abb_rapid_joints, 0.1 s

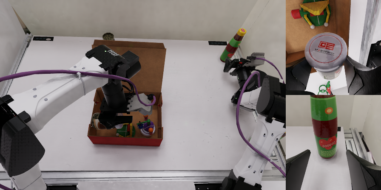R joints -23 141 71 79 -22 4, 576 -476 69, 99 0 14, 0 -100 0, 71. L joints -40 111 101 -85 16 56, 235 84 134, -25 -15 -96, -96 11 24, 60. Camera -1 5 702, 51 -4 -86, -2 -100 4
T_ROB_R: MoveAbsJ [-22.9,141.2,70.8,79.3,-22.5,4.2], vmax, fine, tool0;
T_ROB_R: g_MoveTo 70.7;
T_ROB_L: MoveAbsJ [-40.4,110.8,100.6,-85.4,16.1,56.2], vmax, fine, tool0;
T_ROB_L: g_MoveTo 59.8;

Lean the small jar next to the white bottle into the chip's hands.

T_ROB_R: g_MoveTo 71.3;
T_ROB_L: MoveAbsJ [-40.7,110.0,95.2,-78.3,16.0,55.9], vmax, fine, tool0;
T_ROB_L: g_MoveTo 18.3;
